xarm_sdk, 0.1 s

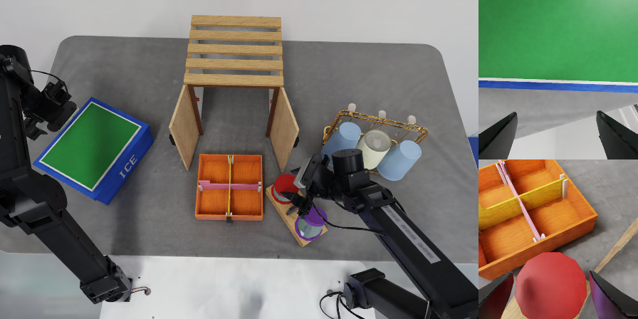R 264 -131 109, 33 64 -70, 89 -47 -1, 64. L 398 492 174, 15 18 -97, -90 44 -6, 66. Camera 1 1 855, 40 0 -92, 2 -100 1
right.set_servo_cartesian([263.6, -131.3, 108.5, -179.1, -45.8, 61.6])
right.set_gripper_position(603)
left.set_servo_cartesian([398.0, 492.3, 174.2, -176.6, 13.0, -115.3])
left.set_gripper_position(625)

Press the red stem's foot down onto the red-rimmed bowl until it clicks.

right.set_servo_cartesian([263.8, -132.2, 110.7, -180.0, -45.5, 62.3])
right.set_gripper_position(499)
left.set_servo_cartesian([397.1, 509.8, 164.7, -179.5, 13.7, -116.4])
left.set_gripper_position(615)
